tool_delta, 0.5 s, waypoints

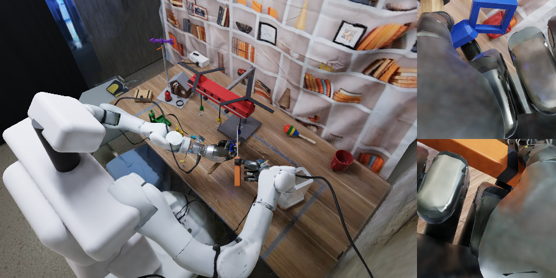R 123 968 606, -89 33 31, -41 -87 -27, 14, tips -39 -150 239, -39 -172 240, -18 -139 143, 9 -133 147, 29 -139 138. L 112 1020 724, 66 25 71, 74 -2 -67, 13, tips -11 163 229, -13 184 229, 1 151 133, 23 148 131, 42 154 122. Camera 1185, 0 80 60, 100 0 0

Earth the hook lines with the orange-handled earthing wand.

R500499500500499498486i500500500r500500500 L509498524500500500487t500500500i500500500
